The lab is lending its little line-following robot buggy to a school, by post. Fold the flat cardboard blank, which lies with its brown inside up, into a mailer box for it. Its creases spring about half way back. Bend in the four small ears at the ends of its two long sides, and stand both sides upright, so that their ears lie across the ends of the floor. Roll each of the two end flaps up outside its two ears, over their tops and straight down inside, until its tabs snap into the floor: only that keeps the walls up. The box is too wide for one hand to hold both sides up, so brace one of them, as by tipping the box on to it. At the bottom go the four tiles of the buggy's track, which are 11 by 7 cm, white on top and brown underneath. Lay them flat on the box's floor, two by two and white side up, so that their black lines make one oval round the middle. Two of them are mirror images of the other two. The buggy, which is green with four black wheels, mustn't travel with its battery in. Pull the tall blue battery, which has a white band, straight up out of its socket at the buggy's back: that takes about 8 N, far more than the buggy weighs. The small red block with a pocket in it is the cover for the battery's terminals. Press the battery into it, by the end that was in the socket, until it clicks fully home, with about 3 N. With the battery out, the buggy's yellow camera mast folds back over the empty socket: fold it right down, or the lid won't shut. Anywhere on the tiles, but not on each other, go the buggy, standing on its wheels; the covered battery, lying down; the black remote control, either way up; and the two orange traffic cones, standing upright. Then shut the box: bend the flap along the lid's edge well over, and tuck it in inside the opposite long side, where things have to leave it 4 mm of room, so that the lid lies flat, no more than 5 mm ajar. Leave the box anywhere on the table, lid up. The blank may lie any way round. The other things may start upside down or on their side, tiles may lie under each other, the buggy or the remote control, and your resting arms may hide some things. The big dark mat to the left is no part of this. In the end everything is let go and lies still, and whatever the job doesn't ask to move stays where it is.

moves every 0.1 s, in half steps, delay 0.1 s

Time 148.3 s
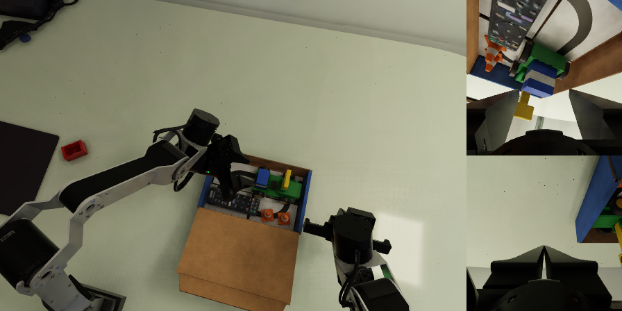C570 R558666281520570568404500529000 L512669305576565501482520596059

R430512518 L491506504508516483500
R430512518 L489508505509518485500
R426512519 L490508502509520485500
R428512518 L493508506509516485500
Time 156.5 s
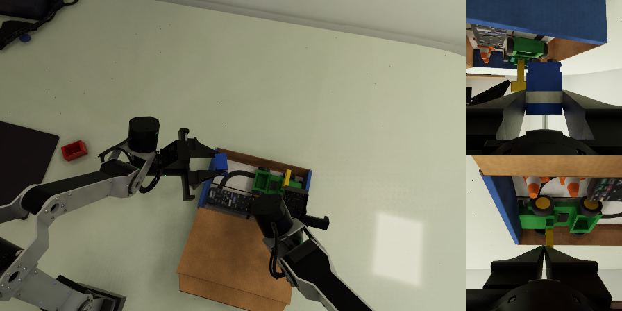C570 R533668293518570569403499526000 L494663309591538514485500599038

R483492539 L432502515500464500490
R481498532 L447500511502474500490
R468504519 L447500510502474500490
R452512512 L434502515500466500490
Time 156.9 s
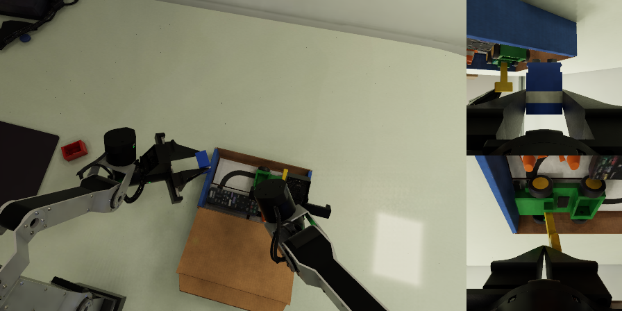C570 R532666299518570569404499527000 L484663311587538530467500594038

R459510510 L448502513500472500490
R465520509 L447502511500474500490
R463532509 L436500514500466500490
R471528507 L448498513502472500490
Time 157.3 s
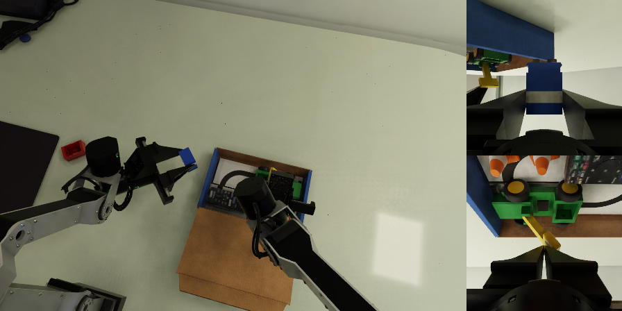C570 R524668301518570569403499526000 L473664313580538546450500587038

R479532505 L447500510502474500490
R481534507 L434500515500466500490
R486528503 L446500514500472500490
R492530500 L447498511502474500490
